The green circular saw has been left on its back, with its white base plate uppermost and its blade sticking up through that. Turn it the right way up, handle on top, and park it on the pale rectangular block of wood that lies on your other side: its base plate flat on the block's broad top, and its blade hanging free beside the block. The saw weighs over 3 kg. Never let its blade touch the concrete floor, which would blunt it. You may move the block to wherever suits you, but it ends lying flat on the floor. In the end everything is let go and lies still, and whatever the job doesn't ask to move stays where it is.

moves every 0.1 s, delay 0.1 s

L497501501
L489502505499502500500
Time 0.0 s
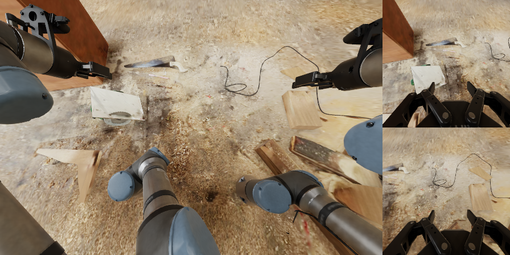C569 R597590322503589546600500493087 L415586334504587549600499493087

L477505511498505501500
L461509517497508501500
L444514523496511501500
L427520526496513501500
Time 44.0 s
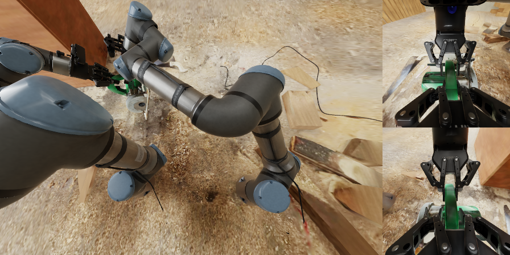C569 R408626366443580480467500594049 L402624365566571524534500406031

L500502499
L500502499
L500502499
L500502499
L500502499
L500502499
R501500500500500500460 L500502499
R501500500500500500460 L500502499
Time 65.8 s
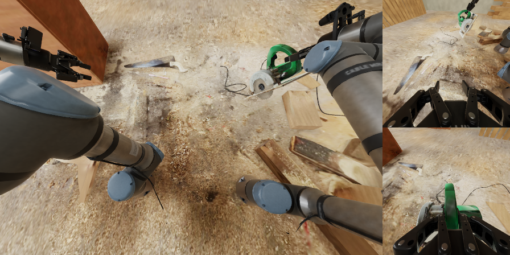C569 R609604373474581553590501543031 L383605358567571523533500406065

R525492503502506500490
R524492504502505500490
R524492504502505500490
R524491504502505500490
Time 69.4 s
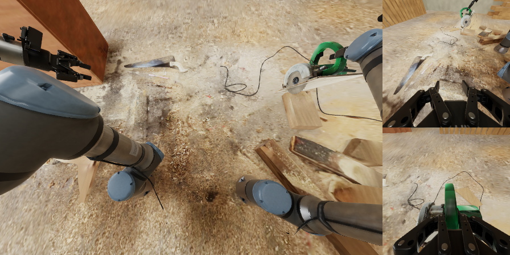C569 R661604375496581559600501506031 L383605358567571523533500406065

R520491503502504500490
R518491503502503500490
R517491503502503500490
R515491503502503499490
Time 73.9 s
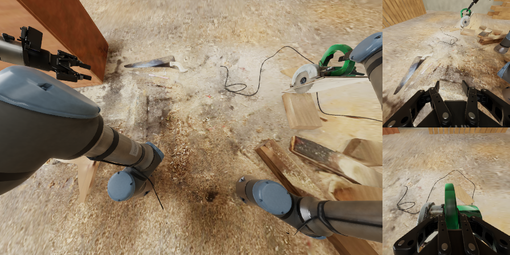C569 R675608375502581559600501496031 L383605358567571523533500406065

R500501503
R500500500
R500500497
R500500491
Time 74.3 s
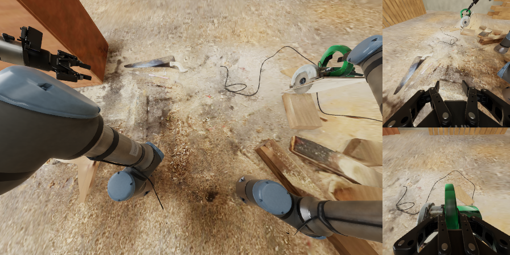C569 R675609376502580560600500496031 L383605358567571523533500406065

R499501487
R499502482
R498502480
R498502483
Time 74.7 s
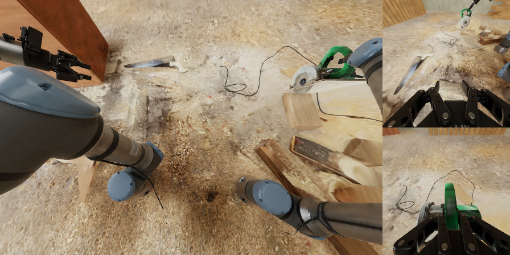C569 R675609372503580560600500496031 L383605358567571523533500406065

R498502482
R498503481
R499502485
R498503483
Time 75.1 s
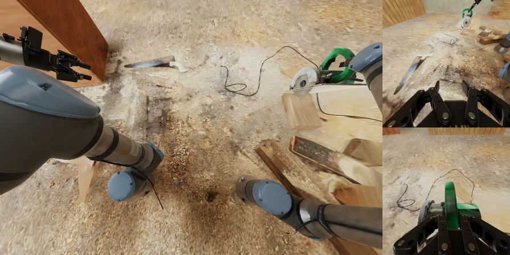C569 R675610367503580560600500496031 L383605358567571523533500406065

R498504482
R498503485
R498504484
R498504483
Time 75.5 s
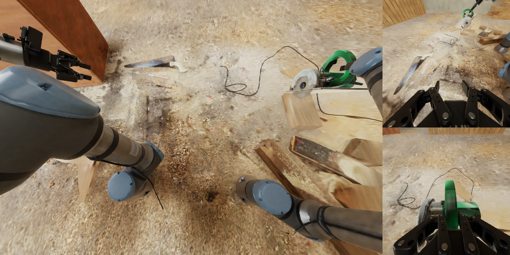C569 R675611363503580560600500496031 L383605358567571523533500406065

R498504486
R498505484
R498505483
R499504485
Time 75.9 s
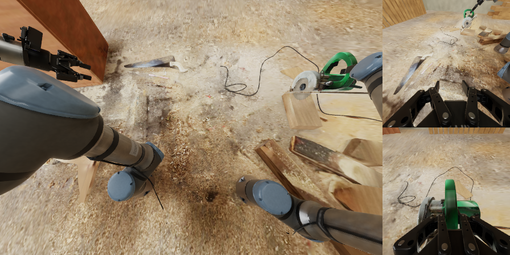C569 R675612359503580560600500496031 L383605358567571523533500406065

R498505484
R498506483
R498505486
R498506484
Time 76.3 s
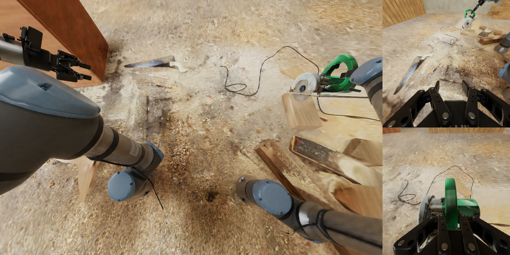C569 R675613355503580560600500496031 L383605358567571523533500406065

R498507483
R499505486
R499506485
R499507484
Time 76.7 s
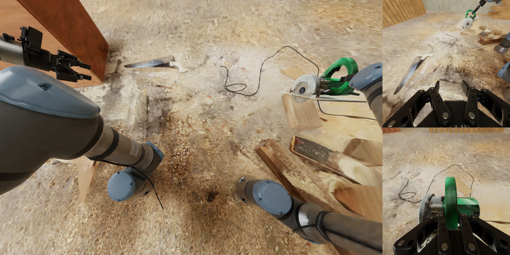C569 R674615352503580560600500496031 L383605358567571523533500406065

R499506487
R499507485
R499508484
R499507487
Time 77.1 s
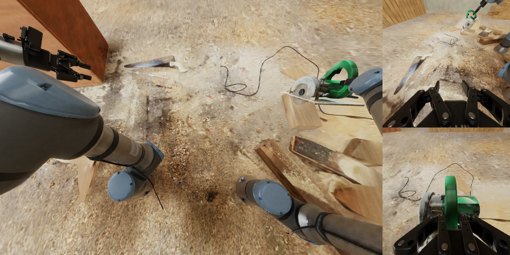C569 R674617347502580560600500496031 L383605358567571523533500406065

R499508485
R499508485
R499507487
R499508486
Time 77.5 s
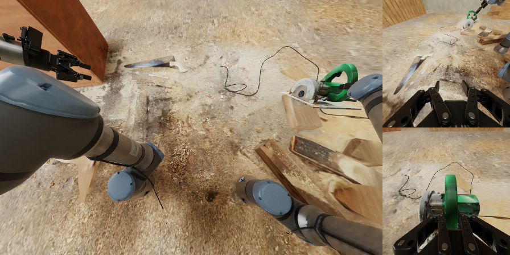C569 R674619344502580560600500496031 L383605358567571523533500406065

R499509485
R499507488
R499508487
R499509486
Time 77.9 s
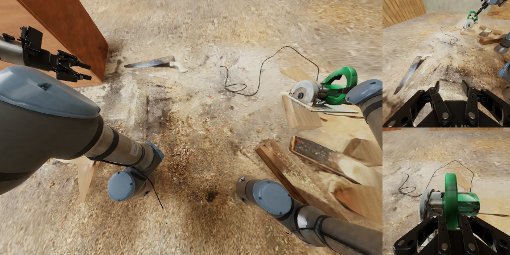C569 R674621340502580560600500496031 L383605358567571523533500406065

R500507488
R500509487
R500510486
R500508489
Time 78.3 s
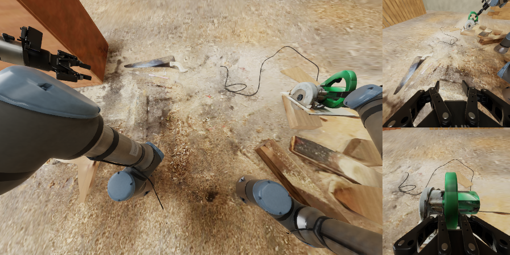C569 R674624336502580560600500496031 L383605358567571523533500406065

R500509488
R500510487
R500508489
R500509488
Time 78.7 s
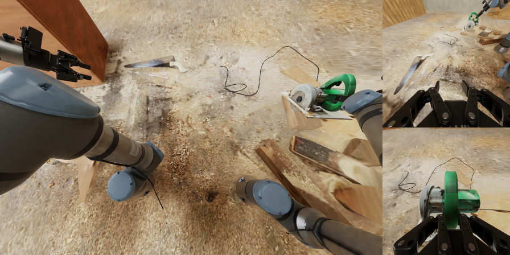C569 R673627333502580560600500496030 L383605358567571523533500406065

R499510487
R500508490
R500509489
R500510488
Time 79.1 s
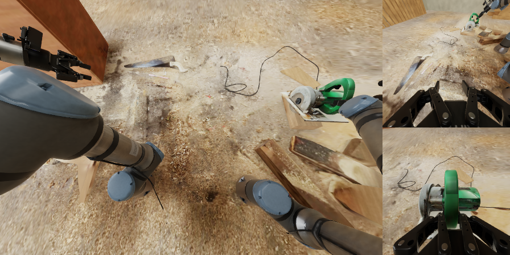C569 R673630330502580560600501496031 L383605358567571523533500406065

R500507490
R500509489
R500510489
R500507491
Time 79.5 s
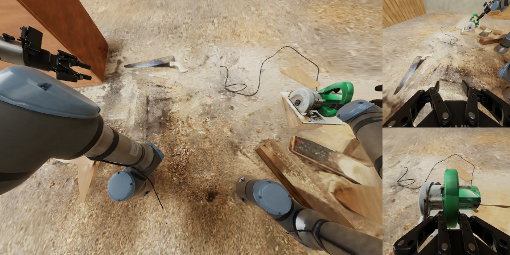C569 R673633327502580560600501496031 L383605358567571523533500406065

R500509490
R500510490
R500508492
R501509491
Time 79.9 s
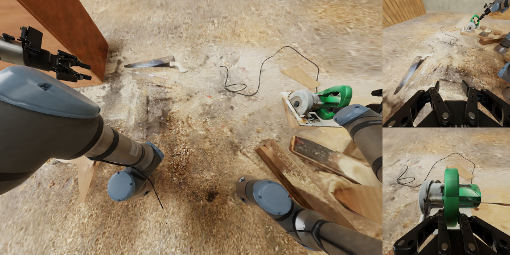C569 R673636324502580560600501496031 L383605358567571523533500406065

R501511490
R501509492
R501510491
R501510492
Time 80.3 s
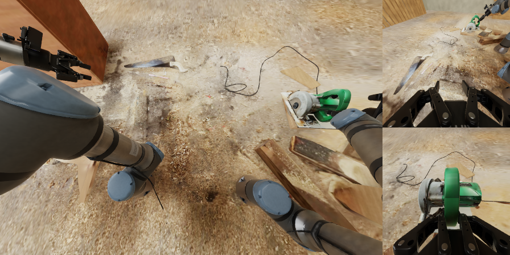C569 R673640322502580560600501496031 L383605358567571523533500406065

R501510492
R501510493
R501510493
R501509494
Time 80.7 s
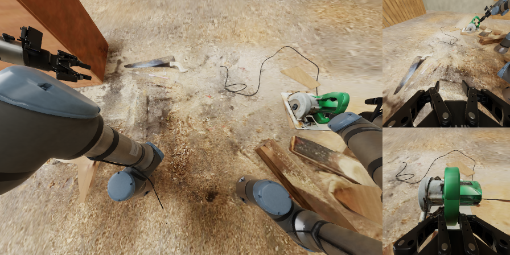C569 R673643319502580560600501496031 L383605358567571523533500406065

R501508495
R501507495
R501507496
R501506496
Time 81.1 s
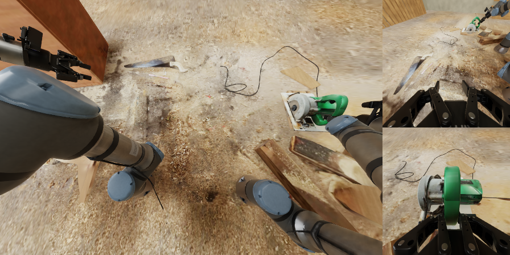C569 R672645318502580560600501496031 L383605358567571523533500406065

R501505497
R501505497
R501504498
R502503499
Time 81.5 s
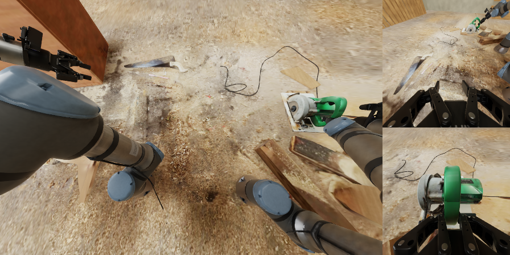C569 R672647317502580560600501496031 L383605358567571523533500406065

R502502499
R502501499
R501501500
R501501500
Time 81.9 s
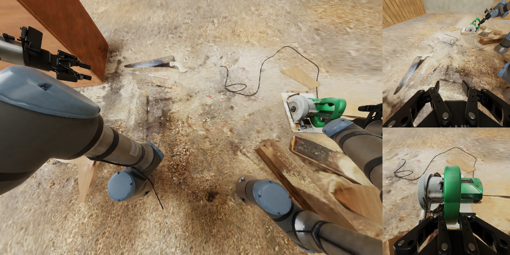C569 R672649316502580560600501496031 L383605358567571523533500406065

R501501500
R501501500
R501501500
R501501500
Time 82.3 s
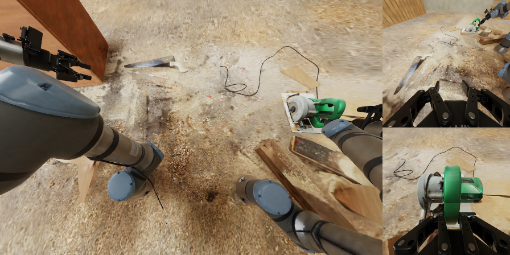C569 R672649315502580560600501496031 L383605358567571523533500406065

R501501500
R501501500
R501501500
R501501500
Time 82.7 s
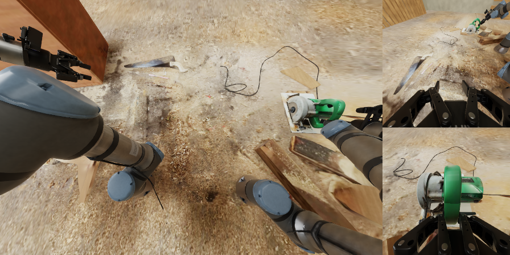C569 R672650315502580560600500496031 L383605358567571523533500406065

hold
hold
R502499501
R502498501
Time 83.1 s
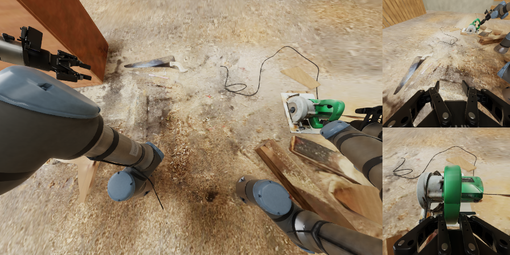C569 R672651315502580560600500496031 L383605358567571523533500406065

R502498501
R501498501
R501498501
R501498501
hold
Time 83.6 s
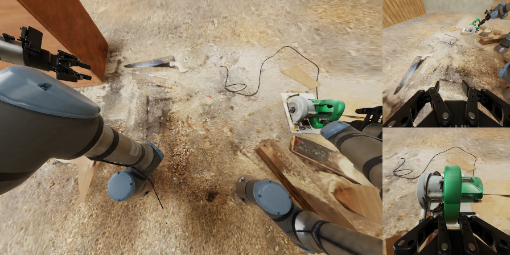C569 R673651315502580560600500496031 L383605358567571523533500406065

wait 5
R499502499
R499503498
R499503498499500500529
R499503499499500500529
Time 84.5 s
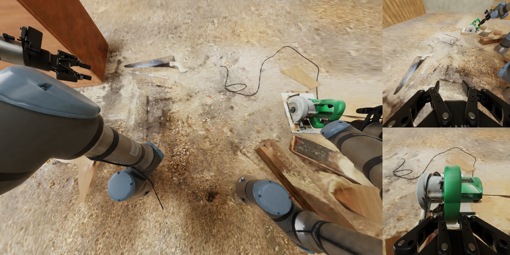C569 R673650315502579561600500496031 L383605358567571523533500406065

R499503499499500500529
R499503498499500500529
R498504498499500501521
R498504498499500501507
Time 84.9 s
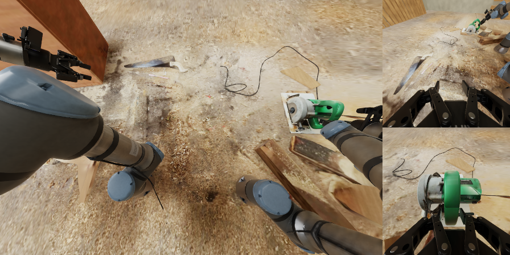C569 R673650315503579561600499496059 L383605358567571523533500406065

R498504498
R498503499
R499502499
hold
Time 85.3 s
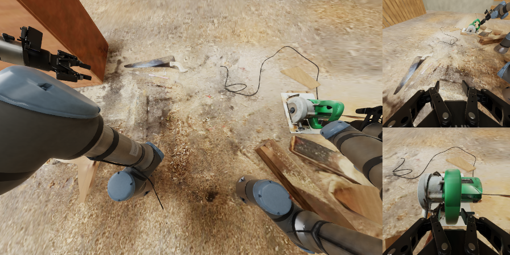C569 R673651315502580560600500496059 L383605358567571523533500406065

hold
hold
hold
R501494498500500500528
R500488495500500500528
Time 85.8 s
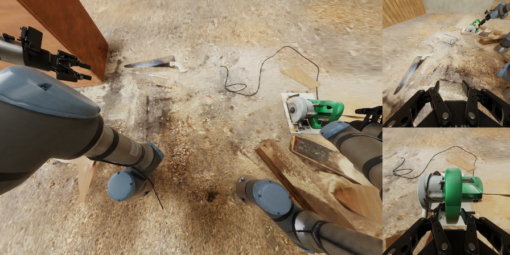C569 R673651315502580560600500496059 L383605358567571523533500406065

R500483493500500500528
R501478491501500500527
R500477490501500500512
R500476489
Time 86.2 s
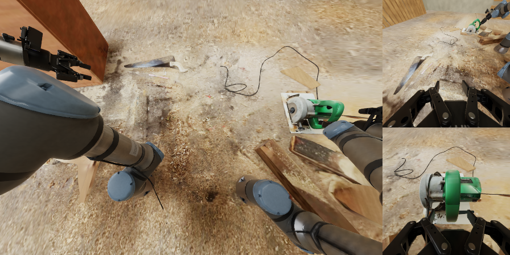C569 R672648313502580560600501496087 L383605358567571523533500406065

R500476489
R500476489
R501481492
R501481492
